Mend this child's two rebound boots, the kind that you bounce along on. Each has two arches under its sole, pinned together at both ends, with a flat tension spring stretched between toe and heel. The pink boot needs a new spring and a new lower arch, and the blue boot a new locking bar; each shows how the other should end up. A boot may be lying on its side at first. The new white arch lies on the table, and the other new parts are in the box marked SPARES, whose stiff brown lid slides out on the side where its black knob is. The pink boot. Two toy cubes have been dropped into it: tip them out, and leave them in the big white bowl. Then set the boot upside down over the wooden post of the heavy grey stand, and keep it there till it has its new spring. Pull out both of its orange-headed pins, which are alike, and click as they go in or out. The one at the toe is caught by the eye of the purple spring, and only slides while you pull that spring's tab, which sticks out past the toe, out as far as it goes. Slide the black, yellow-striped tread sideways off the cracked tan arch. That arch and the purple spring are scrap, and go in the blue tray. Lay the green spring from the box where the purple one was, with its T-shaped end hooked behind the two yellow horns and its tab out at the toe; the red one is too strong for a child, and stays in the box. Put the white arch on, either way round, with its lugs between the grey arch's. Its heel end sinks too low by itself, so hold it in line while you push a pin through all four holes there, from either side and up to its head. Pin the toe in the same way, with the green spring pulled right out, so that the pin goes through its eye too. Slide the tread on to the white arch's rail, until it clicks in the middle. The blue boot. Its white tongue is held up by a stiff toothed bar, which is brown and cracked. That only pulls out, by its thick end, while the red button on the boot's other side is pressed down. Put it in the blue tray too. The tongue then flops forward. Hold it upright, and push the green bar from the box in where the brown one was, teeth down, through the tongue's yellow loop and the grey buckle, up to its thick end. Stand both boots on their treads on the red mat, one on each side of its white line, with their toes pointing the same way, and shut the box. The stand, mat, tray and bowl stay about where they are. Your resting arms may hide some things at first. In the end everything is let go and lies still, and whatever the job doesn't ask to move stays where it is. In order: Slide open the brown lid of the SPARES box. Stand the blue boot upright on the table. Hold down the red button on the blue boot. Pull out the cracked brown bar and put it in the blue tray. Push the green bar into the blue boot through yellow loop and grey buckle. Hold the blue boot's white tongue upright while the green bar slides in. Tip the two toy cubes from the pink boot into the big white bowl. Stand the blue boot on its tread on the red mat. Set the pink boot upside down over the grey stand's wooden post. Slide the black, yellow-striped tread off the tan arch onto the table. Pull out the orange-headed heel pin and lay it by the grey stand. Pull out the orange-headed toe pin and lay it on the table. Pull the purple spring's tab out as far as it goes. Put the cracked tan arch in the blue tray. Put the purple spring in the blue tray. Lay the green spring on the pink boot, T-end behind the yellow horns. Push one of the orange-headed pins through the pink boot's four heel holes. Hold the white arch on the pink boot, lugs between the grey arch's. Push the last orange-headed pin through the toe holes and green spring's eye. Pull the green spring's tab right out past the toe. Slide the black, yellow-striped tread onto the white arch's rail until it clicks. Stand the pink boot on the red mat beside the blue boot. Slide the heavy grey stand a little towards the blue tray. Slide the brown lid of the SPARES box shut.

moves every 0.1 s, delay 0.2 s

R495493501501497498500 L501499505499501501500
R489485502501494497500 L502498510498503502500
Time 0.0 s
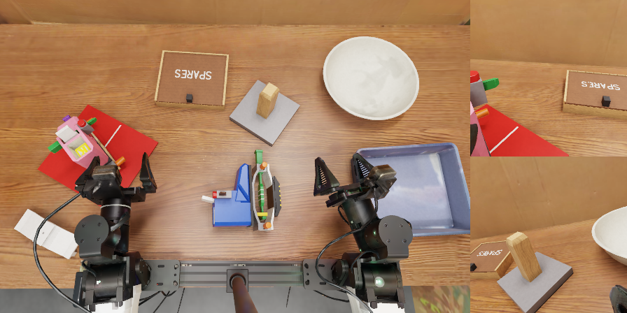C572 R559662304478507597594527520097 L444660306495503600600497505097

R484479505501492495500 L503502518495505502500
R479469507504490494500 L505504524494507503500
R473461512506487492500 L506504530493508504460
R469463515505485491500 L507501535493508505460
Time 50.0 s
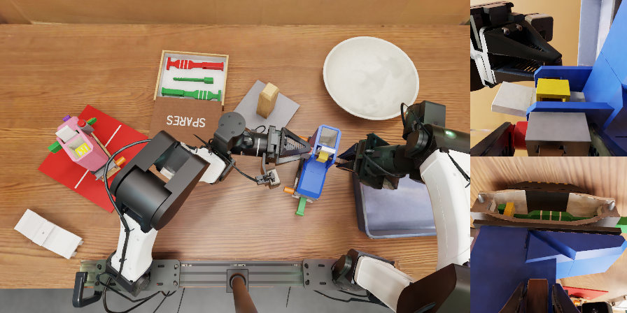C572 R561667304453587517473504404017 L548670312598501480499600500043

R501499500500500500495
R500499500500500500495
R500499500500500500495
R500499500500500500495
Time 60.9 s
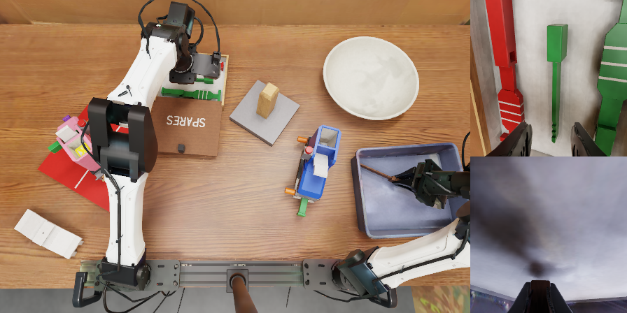C572 R610699302454586520461501408011 L470692376512595528495529404024

R500500500500500500517
R500500500500500500517
R500500500500500500513
hold
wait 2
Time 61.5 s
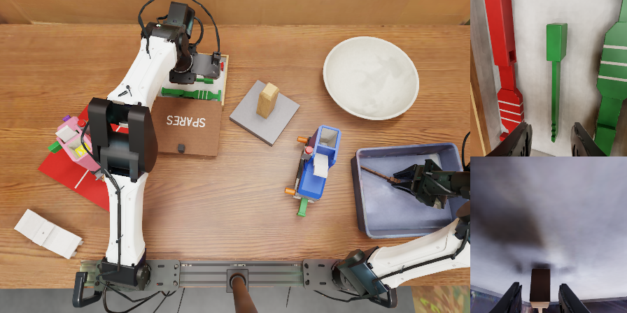C572 R610699302454586520461501408027 L470692376512595528495529404024

R505491503502500497500 L505496497502501500500
R510482506504499495500 L511492494504502500500
R511477506505499495500 L508508493501501500500
R512474506505499494500 L507515493500500501500
R512474507504499495500 L504516497500500501500
R511479507504499495500 L500514496
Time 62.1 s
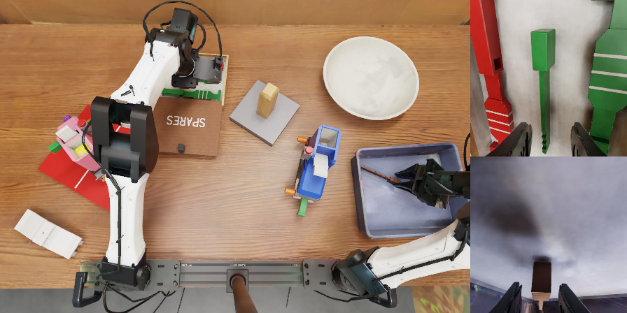C572 R610698301455587521461502408027 L472696374512595527495528404024

R511476506503499496500 L501513501500500500500
R510473505503500496500 L503514504
R512471506504500495500 L503515506501500500500
R512475507504500495500 L503512506
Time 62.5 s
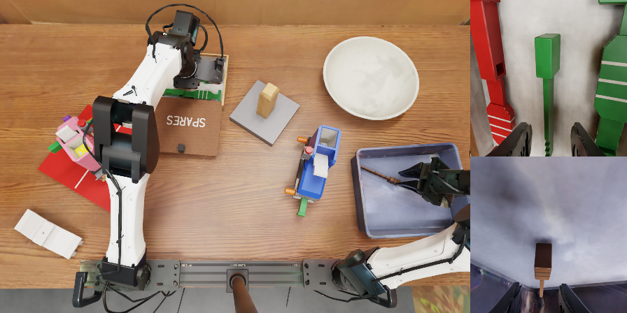C572 R611693301454586521461502408027 L472698375511595529495530405024

R509478505503500497500 L502505507
R506480503501500498500 L501503505
R505480502501500498500 L501505506
R506480503501500498500 L500505506
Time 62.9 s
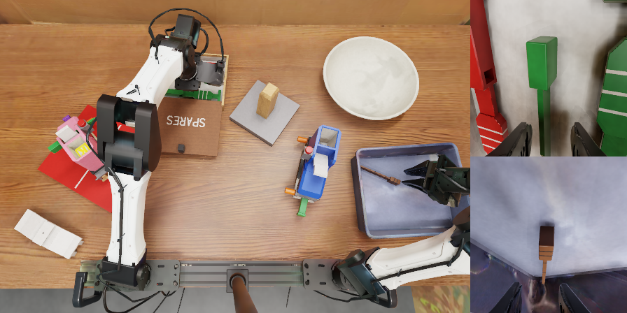C572 R611689301454586521461502408027 L472701376511595529495529405024

R506480502501501498500 L499505506
R507481502501501498500 L499503507502499499500
R507484503502501497500 L500501506
R508486505502500496500 L501501506
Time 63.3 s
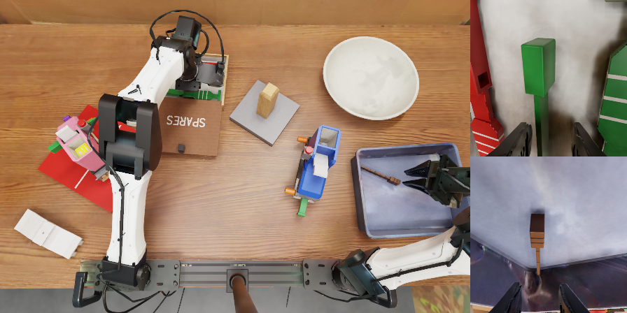C572 R610686300452585519461499408027 L472703376511595528495529404024

R508487505502500496500 L502500505
R508487505502500496500 L502500505
R507488505502500497500 L502500505
R507488505502500497500 L501500505
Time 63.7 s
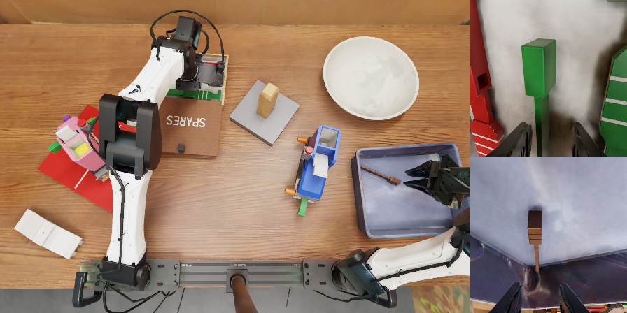C572 R610686300452585519461498408027 L472703376511595529495529404024

R506491504502500497500 L501500503
R504494502 L501500502
R502497501
hold
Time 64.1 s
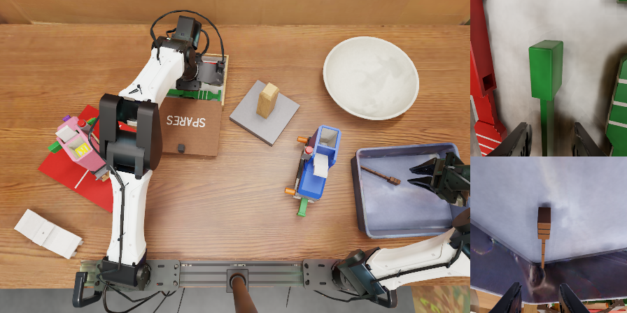C572 R612683301454586520461501408027 L472703377511595530495531405024

hold
hold
hold
L501500500500500500476
L501500500500501500476
